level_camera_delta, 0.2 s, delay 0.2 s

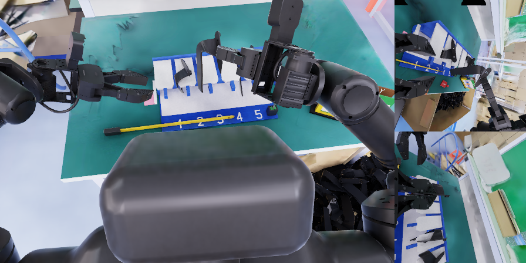R 61 472 496, -45 49 75, 88 39 27, 3. L -138 571 465, 85 45 27, 37 -16 -92, 52. Camera 775, 0 87 50, 100 0 0

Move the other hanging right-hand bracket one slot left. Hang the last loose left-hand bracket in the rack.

R494552483496511489497 L456532493500506517501
